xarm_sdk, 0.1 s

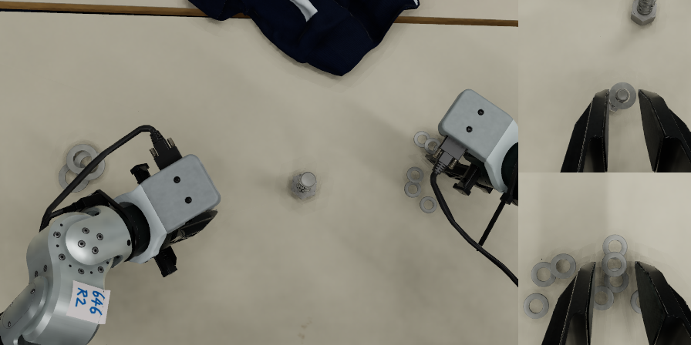R 351 -199 19, 34 46 -82, 80 -60 0, 26. L 291 70 66, 27 -55 -79, -89 -46 2, 18. Camera 241 10 683, 13 0 -99, -3 -100 0
right.set_servo_cartesian([351.4, -198.7, 19.3, -179.7, -35.1, 53.0])
right.set_gripper_position(265)
left.set_servo_cartesian([291.2, 69.9, 65.9, 178.6, -37.7, -61.8])
left.set_gripper_position(191)

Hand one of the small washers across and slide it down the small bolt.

right.set_servo_cartesian([351.4, -198.4, 19.5, -179.5, -35.1, 52.9])
left.set_servo_cartesian([293.1, 74.7, 64.8, 178.5, -36.6, -60.8])
left.set_gripper_position(0)
